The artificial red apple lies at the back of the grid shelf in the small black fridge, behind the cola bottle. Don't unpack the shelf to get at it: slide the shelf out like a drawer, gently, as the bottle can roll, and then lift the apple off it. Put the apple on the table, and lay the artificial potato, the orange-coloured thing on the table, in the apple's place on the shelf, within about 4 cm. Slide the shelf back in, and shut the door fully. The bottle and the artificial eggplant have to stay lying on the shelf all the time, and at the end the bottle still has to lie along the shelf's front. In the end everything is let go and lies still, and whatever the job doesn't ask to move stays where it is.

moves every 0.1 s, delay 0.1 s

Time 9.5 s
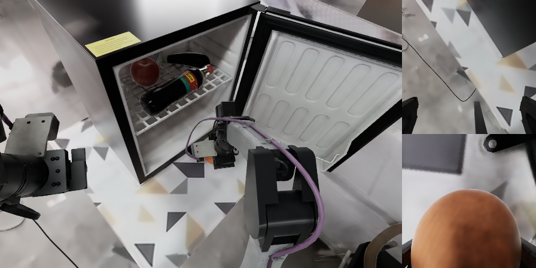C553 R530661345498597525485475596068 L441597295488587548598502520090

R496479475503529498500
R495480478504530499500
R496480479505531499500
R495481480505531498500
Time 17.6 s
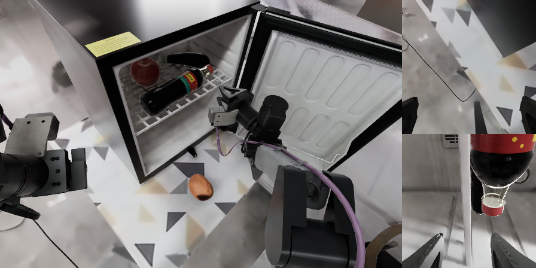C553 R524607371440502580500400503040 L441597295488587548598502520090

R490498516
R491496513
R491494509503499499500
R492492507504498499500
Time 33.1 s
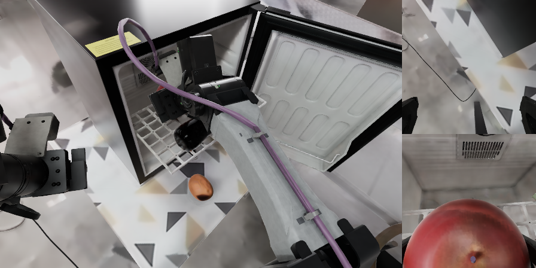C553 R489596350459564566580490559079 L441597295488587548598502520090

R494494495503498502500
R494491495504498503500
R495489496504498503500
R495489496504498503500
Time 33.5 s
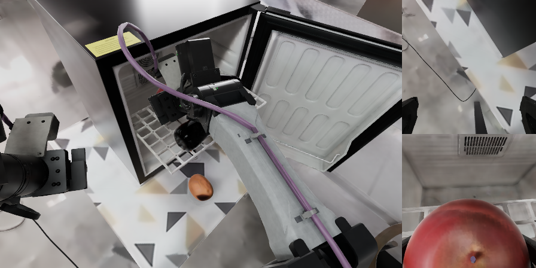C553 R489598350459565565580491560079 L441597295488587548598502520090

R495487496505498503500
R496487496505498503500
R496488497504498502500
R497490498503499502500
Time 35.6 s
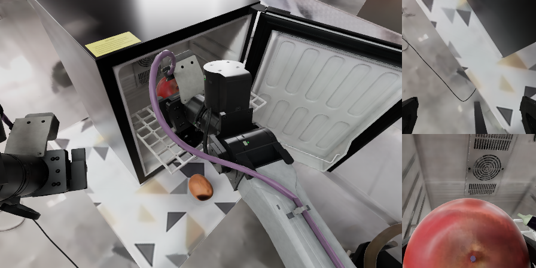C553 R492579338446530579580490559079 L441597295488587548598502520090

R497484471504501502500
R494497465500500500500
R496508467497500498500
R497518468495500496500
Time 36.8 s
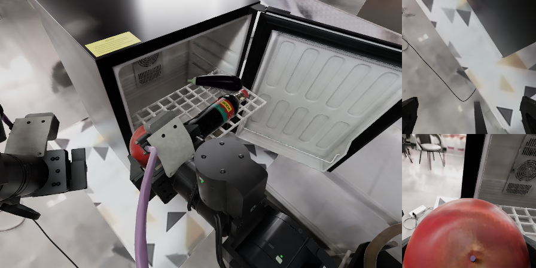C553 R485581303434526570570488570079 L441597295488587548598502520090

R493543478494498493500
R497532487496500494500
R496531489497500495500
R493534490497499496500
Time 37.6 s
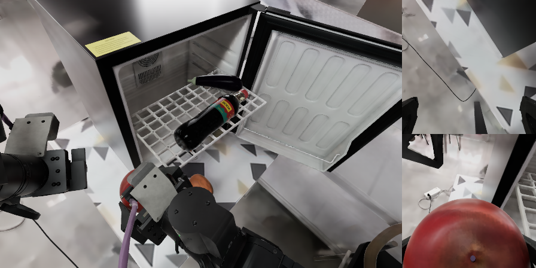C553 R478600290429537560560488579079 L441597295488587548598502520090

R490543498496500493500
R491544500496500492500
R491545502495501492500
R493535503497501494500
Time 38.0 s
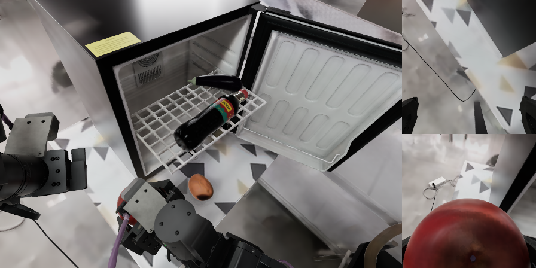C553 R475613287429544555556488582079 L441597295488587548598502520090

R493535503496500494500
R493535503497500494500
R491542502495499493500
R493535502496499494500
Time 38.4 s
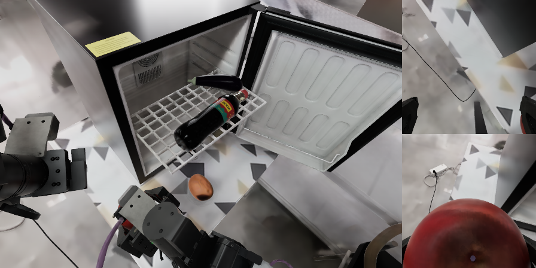C553 R473625287432552552554488583079 L441597295488587548598502520090

R494534504496499494500
R493534507497499494500
R493543510496499492500
R496537508497499492500
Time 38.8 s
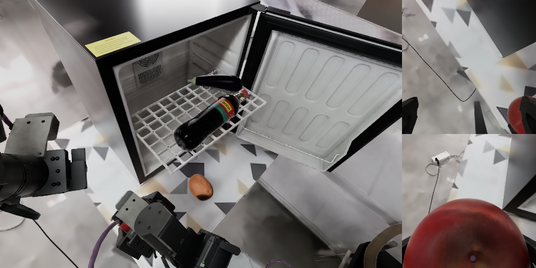C553 R471636287435559547552489585079 L441597295488587548598502520090

R497536509498500493500
R495535509500500495500
R494542510499500494500
R498545508499500495500
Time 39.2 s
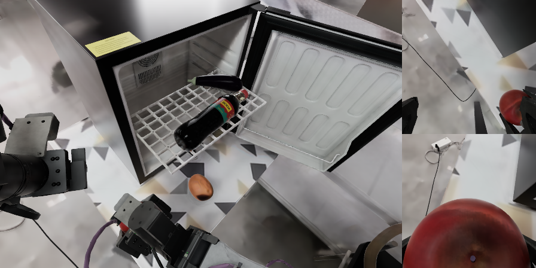C553 R469648289439566544551489586079 L441597295488587548598502520090

R499537508
R499528507
R500521505502501500500
R502517504501501499500
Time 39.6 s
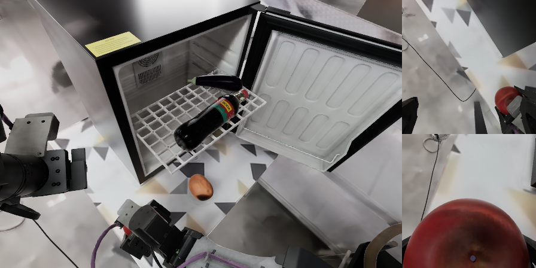C553 R468660289441569542550490586079 L441597295488587548598502520090

R504515502
R506516501499501497500
R508517500499501495500
R509518500498501495500
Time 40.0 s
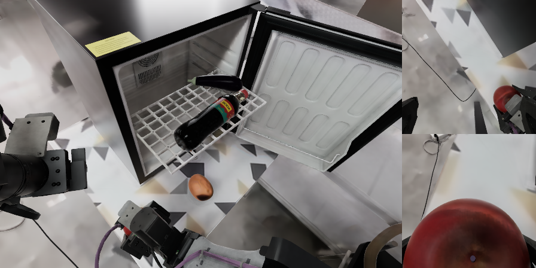C553 R468662290441568543550490586079 L441597295488587548598502520090

R508516500499501495500
R510517499499501495500
R511517498499501495500
R511515499499501495500
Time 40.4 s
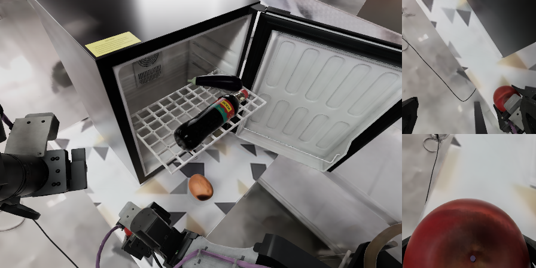C553 R468664289441569542550490586079 L441597295488587548598502520090

R510513500499501495500
R508511501499501496500
R508511501499502496500
R508511500499501496500
R508511500499501496500
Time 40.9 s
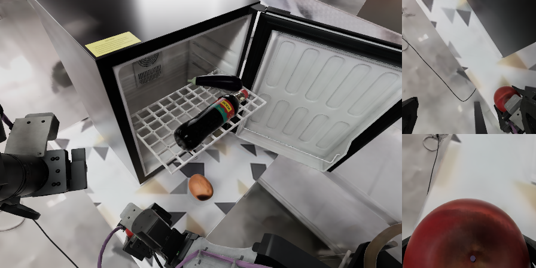C553 R469665289442569542550490586079 L441597295488587548598502520090

R507510500499501496500
R505506501499501497500
R503503501
R502502501
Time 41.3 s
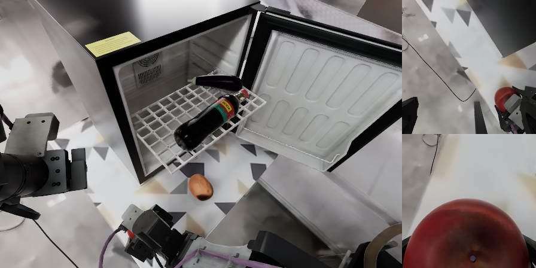C553 R470667288443571541550490586079 L441597295488587548598502520090

R501501500
R501501500
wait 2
R501501500500500499514
R501501500500500499511
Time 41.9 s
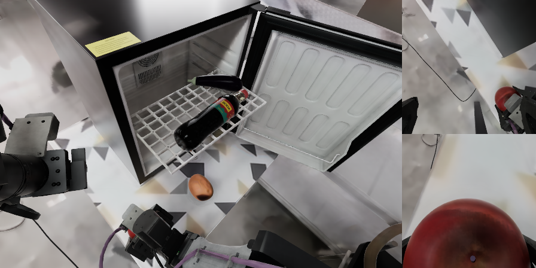C553 R470667289444571541550490586080 L441597295488587548598502520090

R501501500500500499508
hold
hold
R499498501
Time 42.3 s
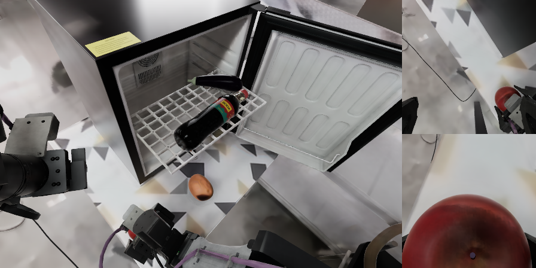C553 R471668288445572541550489586089 L441597295488587548598502520090

R505494496500501499500
R512490491499502496500
R511483492499502498500
R508480493500502499500
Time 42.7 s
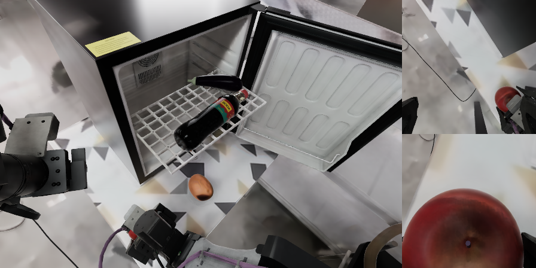C553 R473666288446573542551488585089 L441597295488587548598502520090

R504481494499502500500
R501480495499501501500
R502481494
R504483492
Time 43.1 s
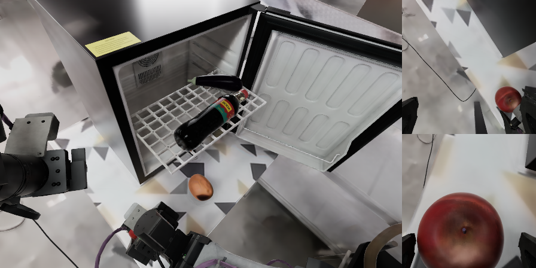C553 R474659287446572544552487585089 L441597295488587548598502520090

R511485488498501499500
R515486485496500497500
R524482488495499498500
R532480491495498499500
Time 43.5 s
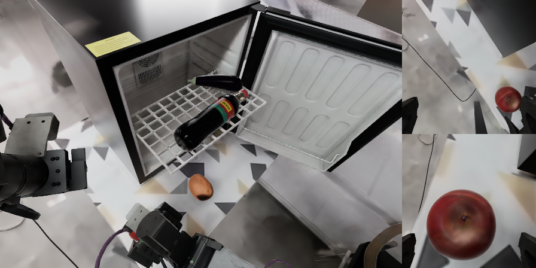C553 R477654285447573543552487585089 L441597295488587548598502520090

R539483500495500500500
R540487505496501500500
R530494504496499500500
R527495506497499500500
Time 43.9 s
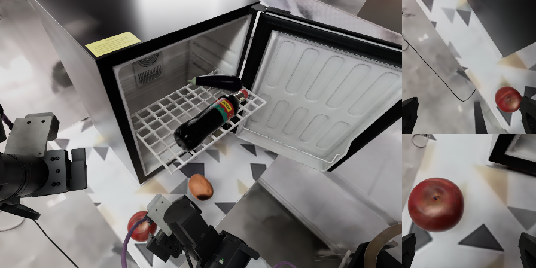C553 R490647289448572547558489581089 L441597295488587548598502520090

R526493510499500501500
R527490514500502502500
R527489517501502502500
R526490518501502501500
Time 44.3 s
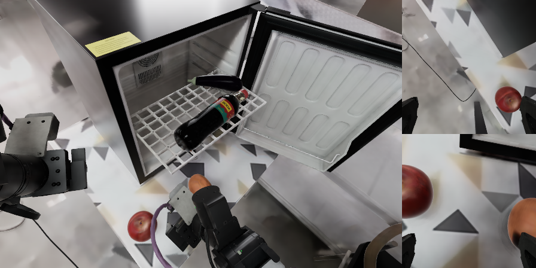C553 R502646295453573550565490576089 L441597295488587548598502520090

R526492519501502501500
R523491522502503502500
R521490525504504502500
R518488527506504502500
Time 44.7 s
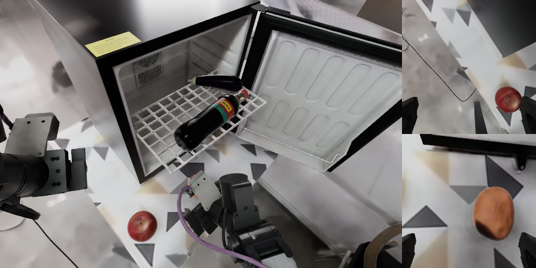C553 R513644303460573555572489568089 L441597295488587548598502520090

R511486523507502503500
R505492522507501503500
R500499519506500503500
R499504518505500503500
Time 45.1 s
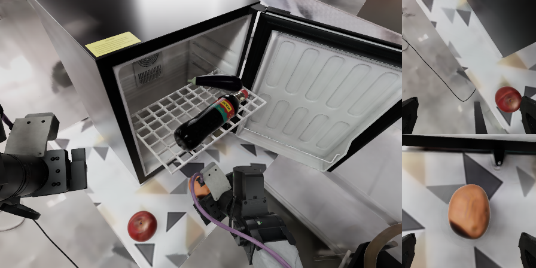C553 R519645309464573559577487563089 L441597295488587548598502520090

R500506515504501503500
R499505510503500503500
R496506503
R494506499500498502500
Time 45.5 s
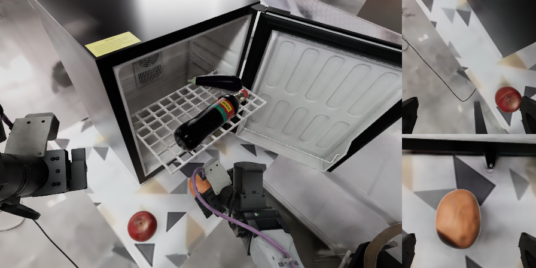C553 R520646313465571561578486561089 L441597295488587548598502520090

R493509495499498502500
R494510494498498502500
R494511493497498502500
R493511493497498502500
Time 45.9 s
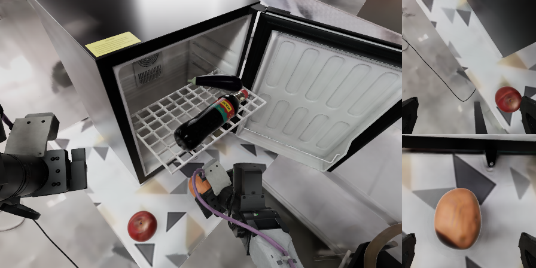C553 R520648313465572561578486561089 L441597295488587548598502520090

R493509495498498502500
R493507495499498502500
R494504496
R494503496
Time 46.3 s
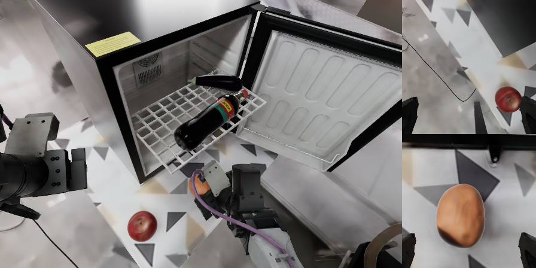C553 R520650313465573559578487561089 L441597295488587548598502520090

R494503496
R494503496
R495502497
R497500499
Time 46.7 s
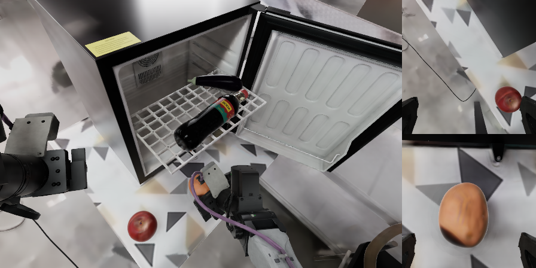C553 R520651312465573558577488562089 L441597295488587548598502520090

R498498500
R498498500
hold
hold
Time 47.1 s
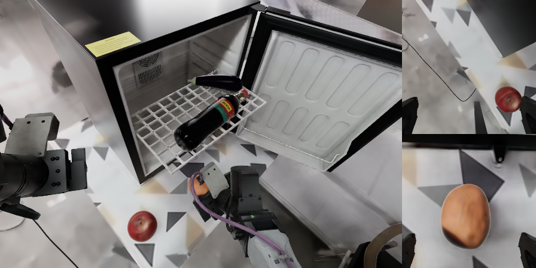C553 R519650312463572559577488562089 L441597295488587548598502520090

hold
hold
R498505514504502500500
R496509529509503500500
R497509527509504500500
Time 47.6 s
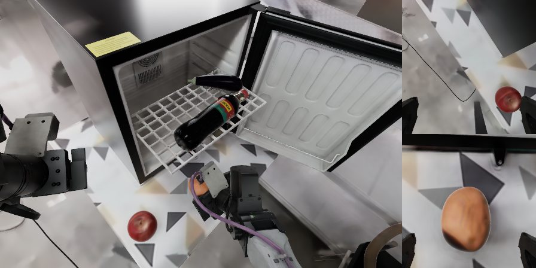C553 R518651313463571560577488562089 L441597295488587548598502520090

R497513526508503499500
R495513526508502500500
R494523525505502499500
R495529522503502499500
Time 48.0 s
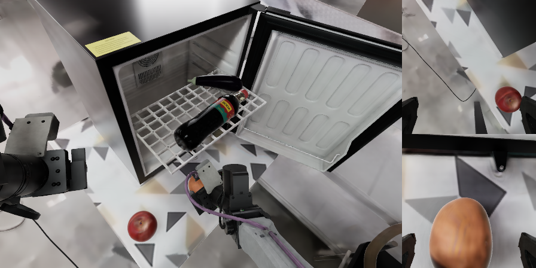C553 R515658319462569561578487562089 L441597295488587548598502520090

R498524513500502498500
R500520505498502498500
R500510501499500499500
R499506499499498499500
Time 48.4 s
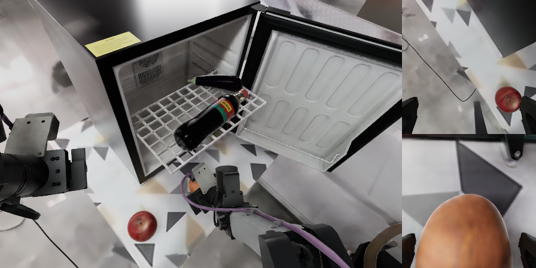C553 R514667321463571559577489562089 L441597295488587548598502520090

R500504498499499499495
R500504499499499499495
R500504499499499499492
R500504499499499499492
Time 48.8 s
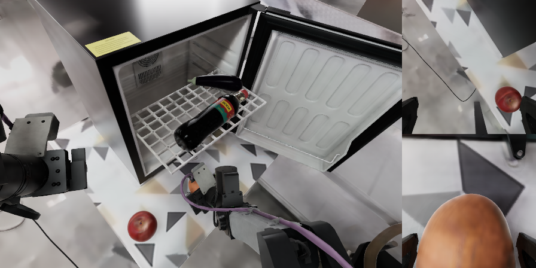C553 R514667321462571559577489563083 L441597295488587548598502520090

R501504499499499499492
R501504499499499499492
R501504499499499499492
R501502500500500499492
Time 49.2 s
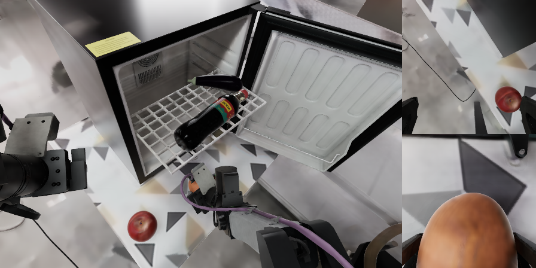C553 R513668320462572558577490563072 L441597295488587548598502520090

R501501500500500499492
R501501500500500499492
R501501500500500499495
R501501500500500499506
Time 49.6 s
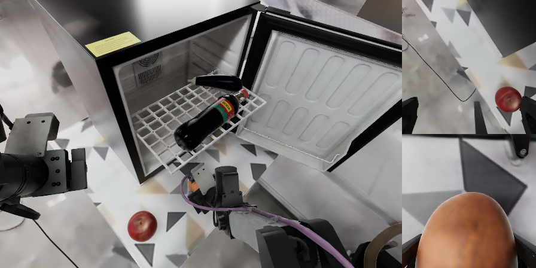C553 R513668320462572558576489564069 L441597295488587548598502520090

R505488494497500499500
R508475489495499499500
R515461479497500503500
R519450475502501506500
